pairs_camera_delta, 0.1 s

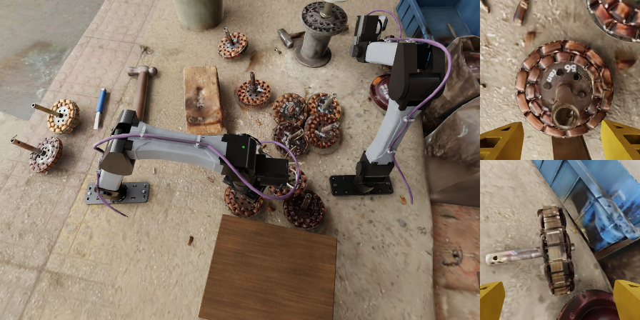R 511 -413 976, 71 -33 63, 70 24 -67, 75. L 15 77 763, 6 30 95, 83 52 -21, 52. Camera 844, 0 -42 -91

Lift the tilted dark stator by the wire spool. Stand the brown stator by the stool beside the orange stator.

R: position x=+29 y=-1 z=+27 rotation rx=-8.5 ry=-7.8 rz=-3.5 grip=-1 | L: position x=+7 y=+4 z=+21 rotation rx=+0.9 ry=+1.4 rz=-0.7 grip=-5
